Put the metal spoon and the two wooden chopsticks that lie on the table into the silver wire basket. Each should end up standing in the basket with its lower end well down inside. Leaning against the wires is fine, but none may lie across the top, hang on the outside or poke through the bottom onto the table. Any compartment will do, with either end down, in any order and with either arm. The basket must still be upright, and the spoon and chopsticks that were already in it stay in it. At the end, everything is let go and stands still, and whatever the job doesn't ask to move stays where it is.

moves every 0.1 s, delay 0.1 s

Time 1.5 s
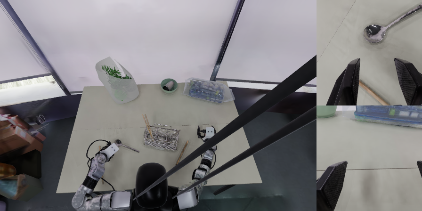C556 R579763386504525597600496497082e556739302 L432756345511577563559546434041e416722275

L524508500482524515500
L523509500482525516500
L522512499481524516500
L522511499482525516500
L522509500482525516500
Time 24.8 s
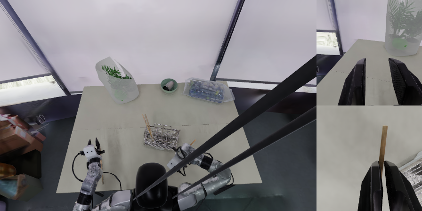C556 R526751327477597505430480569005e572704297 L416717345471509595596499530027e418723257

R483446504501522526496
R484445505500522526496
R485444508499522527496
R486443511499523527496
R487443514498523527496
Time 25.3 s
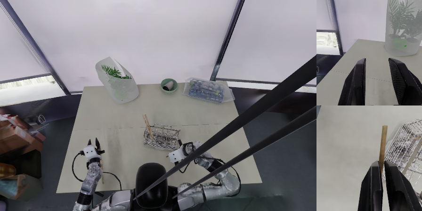C556 R519728329447583519469460586005e574695287 L416717345471509595596499530027e418723257

R489443516497523527496
R492444520496523527496
R494444523496522527496
R497447528494522528496
R501449532494522528496
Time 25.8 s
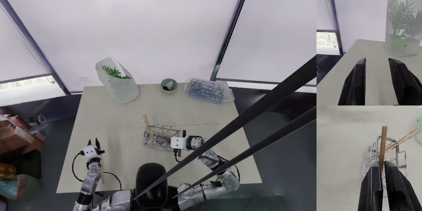C556 R514703337427558537514460591005e573693289 L416717345471509595596499530027e418723257

R506454540492522528496
R510458545492521528496
R518469552492521528496
R524479555492520528496
R530491555492518528496
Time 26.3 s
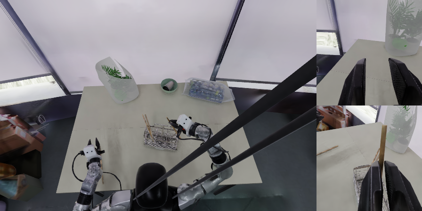C556 R515685355423532555553484583005e569694300 L416717345471509595596499530027e418723257

R533497552494517529496
R530501540496513524496
R523500529498510519496
R512496515500505511496
R504495506501502505496
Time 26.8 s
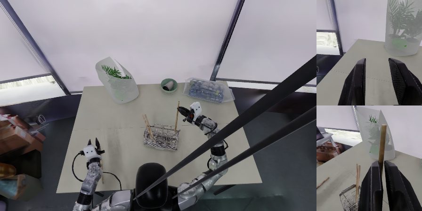C556 R526687374429514569570515570005e567700305 L416717345471509595596499530027e418723257

R500494500
R499495499
R499495499
R499496499
R499496499
R499496499
R499496499
R499496499
R499496499
R499496499
R499497499
R497508495
R495519492502498500496
R491526488503497500496
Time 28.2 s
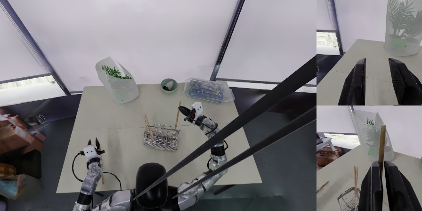C556 R527691375430513570571518568005e568702304 L416717345471509595596499530027e418723257

R490523487505497501496
R491529487504498501496
R492529487505499501496
R493533488505499500496
R493533488505499500496
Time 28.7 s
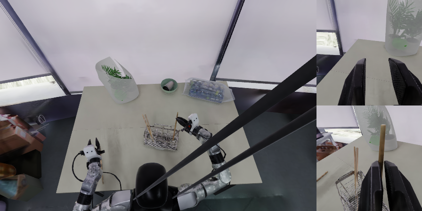C556 R525710369428514568570519569005e573712297 L416717345471509595596499530027e418723257

R494526491506500500496
R495521493505500500496
R497512496504500500496
R498508497503499499496
R498503498502499499524
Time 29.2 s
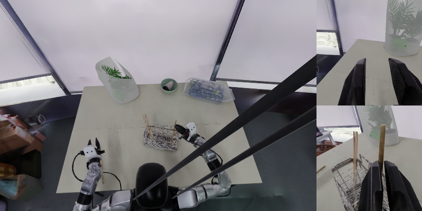C556 R524722366429511569570518569005e574718292 L416717345471509595596499530027e418723257

R498501498502499499524e499506500
R498499499501499500517e499505500
R499498499
R500497499
R500497499
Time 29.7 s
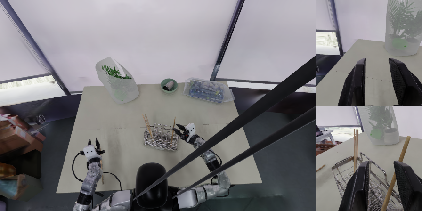C556 R523723366428510569569517570028e574720291 L416717345471509595596499530027e418723257

R499498499
R499498499
R499498499
R499498499
R500498500
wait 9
R510496489 L497516497490499498500
R520493479 L495533494480498495500
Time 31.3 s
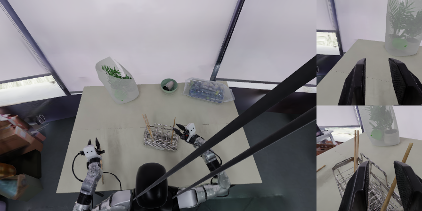C556 R524723365428510569569516570028e574719290 L416718344471510595595499530027e418722258

R531486469501501500500 L493549492470497492500
R535479465503501501500 L492555490466497491500
R547474476506506500500 L491559489464499490513
R557466488509511499500 L490559488464500489513
R564472507511519495500 L491560487465500488507
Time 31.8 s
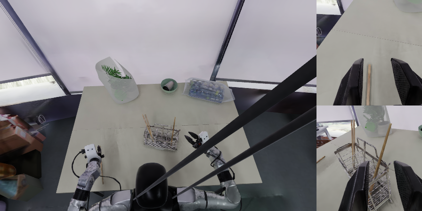C556 R542721354433514573574516565028e578711275 L413738340472553580595503531036e416714261

R567487518509525493500 L492562486464501488500e498484530
R553501517507523493500 L493550489471501489500e500495529
R541510511504520495500 L493546486474500491500
R522511504501512497500 L495533485483500495500
R511507501500506499500 L497518489490500497500
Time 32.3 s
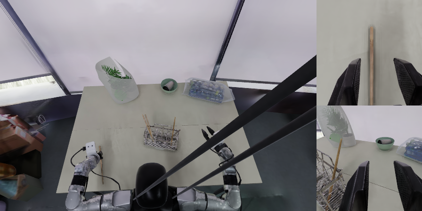C556 R564717359458508590591502542028e578712272 L411757338485584553596500527040e414709272

R505505500 L499508493496500499500
R503504499
R503504499
R502504499 L500498502
R502503500 L500498502
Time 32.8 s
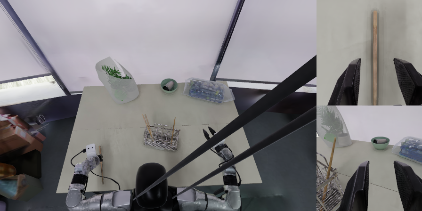C556 R565717360461508591592502540028e578713272 L411761335487587547596500527040e414709273

R502503500 L500498502
R502503499 L500498502
R502503499 L500498501
R502503499
R502503499
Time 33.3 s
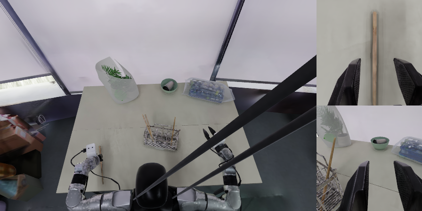C556 R565717360461508592592502539028e578713272 L411761335487587547596500527040e414709273

R502503499 L500498502
R501502500 L500499502
hold
hold
hold
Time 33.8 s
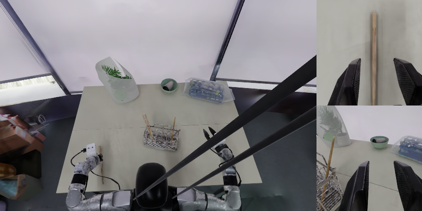C556 R566718360461509592592502539028e578713271 L411761336487587547596500527040e414709273

hold
hold
hold
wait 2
L499512506
L498525512
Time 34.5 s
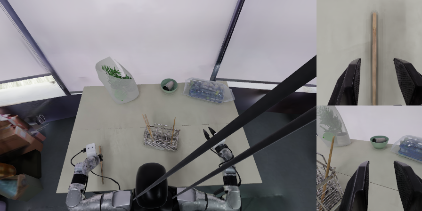C556 R566718360461509592592502539028e578713271 L411761336487587548596500527040e415710274

L495537515
L494546509496500501500e506538516
L493538504496500502496e506531512
L493528500497500503500
L494518499498500503500
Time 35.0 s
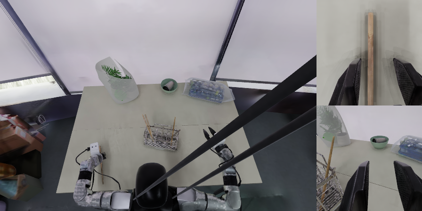C556 R566718360461509592592502539028e578713271 L411775342489587548596498527038e416721280

L498512501
L500508501
L502507498
L503507496
L503507495497501500500
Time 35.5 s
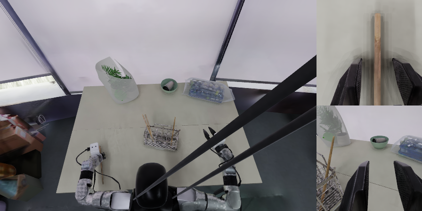C556 R566718360461509592592502539028e578713271 L409777344487586549596500527037e417723281

L503507495497501500500
L503507495497501500500
L503507495
L503507495
L503507495
L503507495
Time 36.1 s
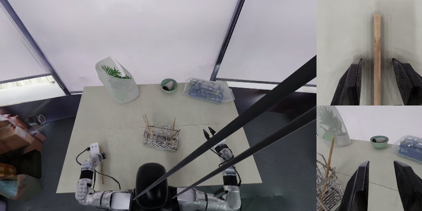C556 R566718360461509592592502539028e578713271 L409777344486586549596500527037e417723281

L503507495
L503507495
L503507495
L503504495
L503501495
L503501494498501499464
L503501495498501499464
L500501496498500500478
L499501497498500500495
L499502497
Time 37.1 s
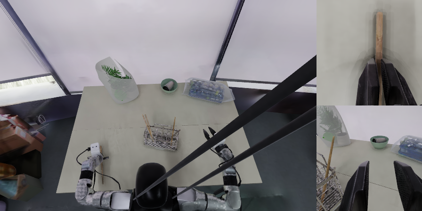C556 R566718360461509592592502539028e578713271 L410777343487587548597500526005e417723281

L500502497
L500490497
L500478497
L502465499
L503459502
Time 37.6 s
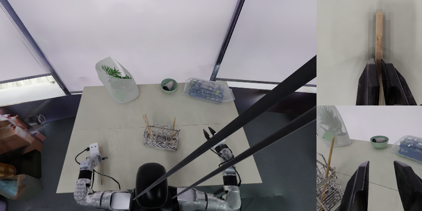C556 R566718360461509592592502539028e578713271 L409774342486588545596502526005e416721281

L504472502
L504485503e500500500
L504494503e501505500
L502495503
L498495502
